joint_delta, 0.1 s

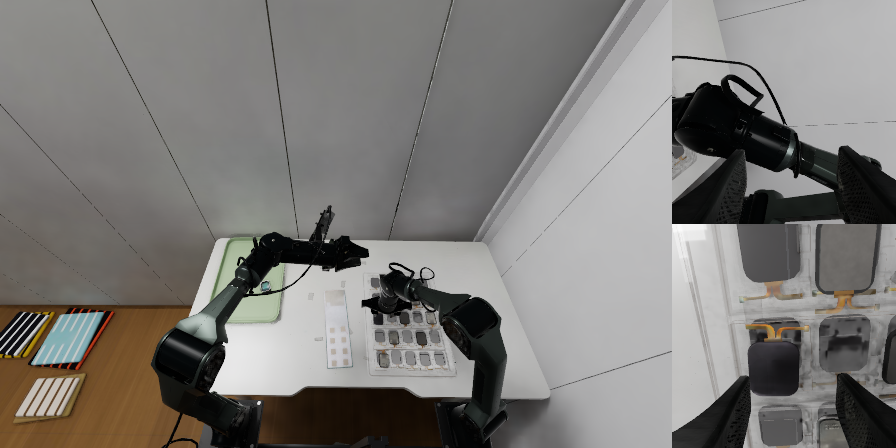R joints 31 118 -69 -2 48 35, 311 -122 50, 1 1 -100, -4 -100 -1, 48. L joints -20 92 -78 -77 60 13, 313 -16 395, 12 -95 -28, -13 -29 95, 48. Camera -78 52 977, 65 0 -76, 1 -100 1

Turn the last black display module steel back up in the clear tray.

R502510508502494517499 L500500500500500500499
